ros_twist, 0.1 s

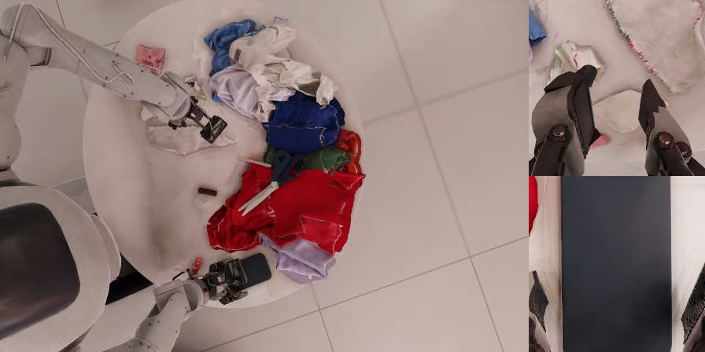R 307 -196 16, 68 -6 -73, 0 -100 8, 104. L 341 266 132, 6 -4 -100, -85 -52 -3, 29. Camera 440 -58 1575, 3 7 -100, 93 -36 0

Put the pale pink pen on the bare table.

right_twist: {linear: {x: 0.014, y: -0.001, z: 0.163}, angular: {x: -0.08, y: 0.03, z: 0.01}}
right_gripper: {position: 0.105}
left_twist: {linear: {x: 0.078, y: -0.103, z: 0.000}, angular: {x: -0.18, y: -0.12, z: 0.33}}
left_gripper: {position: 0.029}
